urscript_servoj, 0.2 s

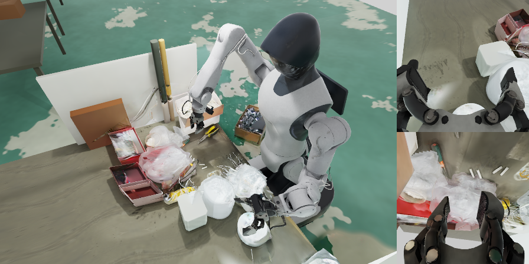R joints 64 -78 -84 -113 -118 -1 -26, 402 -234 187, 16 3 -99, -38 92 -3, 46. L joints 83 -84 -123 -126 51 -33 -63, 457 347 294, 92 -25 -30, -26 -97 0, 121. Camera 718 625 1186, -24 -62 -74, -93 38 -2
servoj([1.1233, -1.3641, -1.4596, -1.9703, -2.0590, -0.0210, -0.4494]) # right
rq_move(157) # right
servoj([1.4534, -1.4637, -2.1395, -2.2036, 0.8962, -0.5695, -1.1035]) # left
rq_move(0) # left

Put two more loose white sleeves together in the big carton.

servoj([0.8796, -1.4246, -1.4026, -1.8226, -2.0946, -0.0143, -0.3767]) # right
rq_move(156) # right
